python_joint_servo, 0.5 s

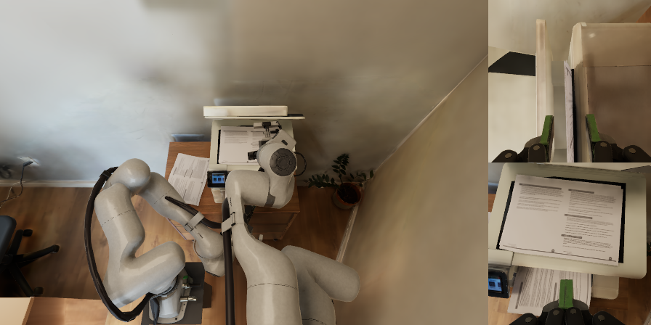R joints -21 -58 41 -154 44 135 -14, 416 -109 503, 57 8 -82, 14 -99 1, 0. L joints 32 76 -46 -163 -149 78 -26, 314 -87 217, 87 -49 -4, -5 0 -100, 36. Camera -85 -31 1348, 48 -1 -88, 0 -100 1
right.servo_j([-0.365, -1.011, 0.714, -2.680, 0.763, 2.360, -0.250])
right.gripper.move(0.000)
left.servo_j([0.558, 1.329, -0.806, -2.841, -2.607, 1.355, -0.454])
left.gripper.move(0.036)

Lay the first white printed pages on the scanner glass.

left.servo_j([0.607, 1.382, -0.888, -2.726, -2.644, 1.506, -0.430])
left.gripper.move(0.035)
